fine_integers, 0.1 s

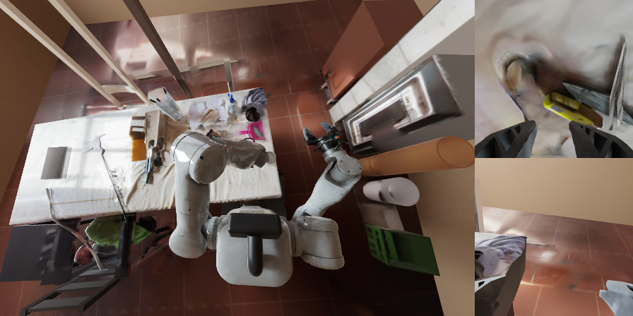R 459 -310 219, 93 24 -29, 26 -97 1, 79. L 357 47 56, 26 24 -94, -87 49 -12, 25. Camera 147 9 870, 22 10 -97, 3 -100 -9
45906,-30997,21884,-23919,-3215,-17755,7880,35740,4671,5600,-14328,23945,1017,2464

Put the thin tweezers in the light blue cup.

45906,-30997,21885,-23919,-3215,-17755,7880,30874,3911,5785,-15273,23778,2249,2338
